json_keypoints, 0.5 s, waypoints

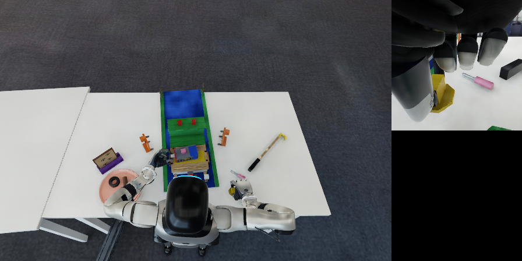R 170 -200 64, 1 20 -98, -99 -16 -4, 25, tips -12 -79 124, -13 -116 124, -1 -83 78, 13 -85 73, 29 -88 66. L 314 89 73, 26 -96 -7, 96 27 -2, 15, tips 22 77 131, 19 104 130, 19 80 82, 32 83 74, 44 86 63. Camera -161 -29 1119, 51 1 -86, 5 -100 2
{"right": {"points": [169.5, -223.5, 181.3, 192.5, -196.4, 64.6, 148.3, -203.6, 62.7], "thumb": [-11.6, -79.2, 124.0], "index": [-12.7, -116.4, 123.8], "middle": [-1.3, -82.5, 78.0], "ring": [13.1, -84.5, 73.4], "little": [28.5, -88.1, 66.2]}, "left": {"points": [282.2, 204.8, 82.2, 330.5, 94.0, 73.0, 297.3, 84.8, 73.6], "thumb": [22.0, 77.2, 131.0], "index": [19.4, 104.1, 129.7], "middle": [19.5, 80.0, 82.4], "ring": [32.2, 82.6, 74.4], "little": [44.3, 85.6, 63.1]}}

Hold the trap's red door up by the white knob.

{"right": {"points": [172.2, -242.8, 236.4, 182.5, -211.2, 120.7, 166.9, -223.3, 117.7], "thumb": [-11.6, -79.1, 124.1]}, "left": {"points": [282.6, 204.9, 81.8, 323.8, 92.0, 73.0, 304.5, 86.7, 73.4], "index": [19.4, 104.0, 129.6]}}
